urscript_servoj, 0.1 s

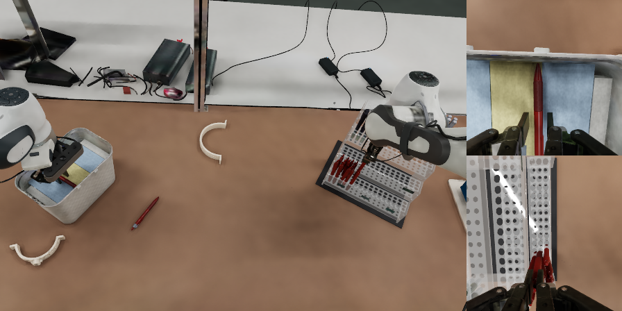R joints -5 17 4 -111 -2 128 122, 613 -533 197, 0 -1 -100, -85 52 -1, 9. L joints 23 19 -36 -122 18 137 97, 564 408 135, 1 0 -100, -85 52 0, 25. Camera -10 -6 1097, 57 -9 -82, -3 -100 9
servoj([-0.0918, 0.2889, 0.0765, -1.9417, -0.0347, 2.2319, 2.1335]) # right
rq_move(230) # right
servoj([0.3964, 0.3326, -0.6350, -2.1313, 0.3225, 2.3832, 1.6945]) # left
rq_move(182) # left

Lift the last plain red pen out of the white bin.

rq_move(255) # right
servoj([0.3977, 0.3306, -0.6356, -2.1322, 0.3212, 2.3775, 1.6970]) # left
